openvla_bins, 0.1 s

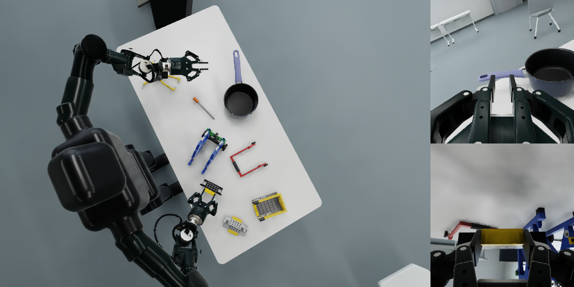R -30 236 1418, 35 -57 74, -89 -45 7, 51. L -45 -349 1358, 95 -9 30, 5 99 15, 24. Camera 1512, 0 -14 -99

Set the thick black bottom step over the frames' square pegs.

118 123 127 128 128 130 29 128 128 128 128 128 128 69
